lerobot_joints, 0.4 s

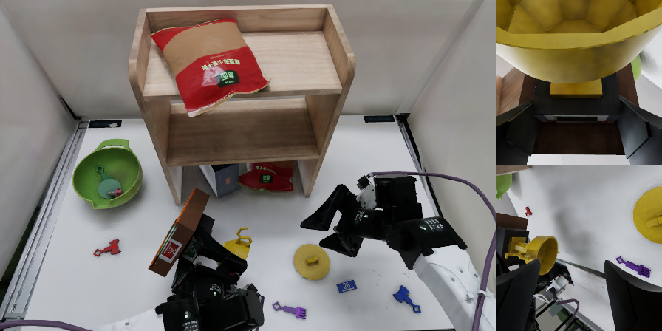R joints 8 71 57 -41 -31 47, 267 -153 183, 42 58 -70, -29 -64 -71, 71. L joints -74 79 51 -36 -62 60, 230 110 189, 90 6 -43, -40 51 -76, 78. Camera 0 11 831, 56 -2 -83, -1 -100 2
{"right_j1.pos": 8.4, "right_j2.pos": 70.7, "right_j3.pos": 57.2, "right_j4.pos": -40.6, "right_j5.pos": -30.8, "right_j6.pos": 46.8, "right_grip.pos": 80, "left_j1.pos": -73.9, "left_j2.pos": 78.9, "left_j3.pos": 50.5, "left_j4.pos": -36.3, "left_j5.pos": -61.8, "left_j6.pos": 60.2, "left_grip.pos": 88}

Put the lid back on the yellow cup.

{"right_j1.pos": 2.3, "right_j2.pos": 79.3, "right_j3.pos": 63.4, "right_j4.pos": -57.6, "right_j5.pos": -32.4, "right_j6.pos": -13.6, "right_grip.pos": 80, "left_j1.pos": -69.4, "left_j2.pos": 72.6, "left_j3.pos": 40.9, "left_j4.pos": -9.6, "left_j5.pos": -57.7, "left_j6.pos": 30.8, "left_grip.pos": 43}
